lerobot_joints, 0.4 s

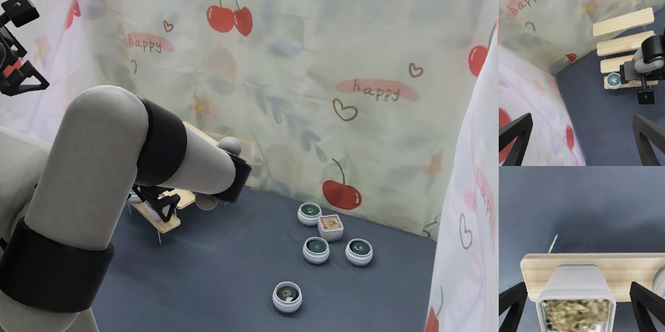R joints -47 -2 -72 -68 -43 -6 -74, 412 141 92, 0 1 -100, 34 94 1, 89. L joints -152 100 -117 -134 89 56 7, 272 257 492, 76 2 -65, -31 -86 -39, 89. Camera -208 -458 818, 71 39 -58, 48 -88 0
{"right_j1.pos": -46.8, "right_j2.pos": -1.8, "right_j3.pos": -72.3, "right_j4.pos": -68.2, "right_j5.pos": -43.0, "right_j6.pos": -5.9, "right_j7.pos": -73.9, "right_grip.pos": 99, "left_j1.pos": -152.3, "left_j2.pos": 100.4, "left_j3.pos": -116.9, "left_j4.pos": -134.5, "left_j5.pos": 89.2, "left_j6.pos": 56.3, "left_j7.pos": 7.2, "left_grip.pos": 99}

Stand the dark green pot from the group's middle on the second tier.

{"right_j1.pos": -49.6, "right_j2.pos": 0.7, "right_j3.pos": -73.3, "right_j4.pos": -75.9, "right_j5.pos": -40.0, "right_j6.pos": -1.6, "right_j7.pos": -77.4, "right_grip.pos": 100, "left_j1.pos": -152.3, "left_j2.pos": 100.4, "left_j3.pos": -116.9, "left_j4.pos": -134.5, "left_j5.pos": 89.2, "left_j6.pos": 56.3, "left_j7.pos": 7.2, "left_grip.pos": 100}
